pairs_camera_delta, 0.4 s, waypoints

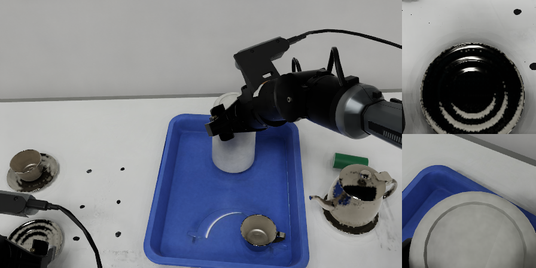R 59 -35 702, -33 4 94, 87 -37 32, 75. L -282 175 633, 13 14 98, 98 11 -14, 99. Camera 620, -3 -68 -73

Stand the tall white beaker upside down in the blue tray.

R: position x=-2 y=+8 z=+13 rotation rx=+0.1 ry=-0.1 rz=+0.3 grip=-15 | L: position x=+5 y=+5 z=+35 rotation rx=+0.5 ry=+0.0 rz=+0.7 grip=+1
